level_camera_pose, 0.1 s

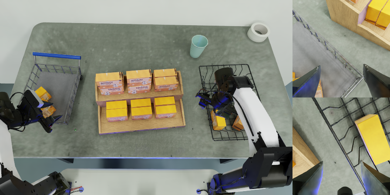R 286 762 306, -3 100 5, 89 5 -45, 51. L -334 728 286, 45 75 48, 67 7 -74, 61. Camera 883, 3 90 43, 100 -3 0
R571690327497600505589505455051 L417682322545575548567507426061

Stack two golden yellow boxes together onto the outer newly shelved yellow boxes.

R576690327496600503595505468052 L411681321544575549571504430062
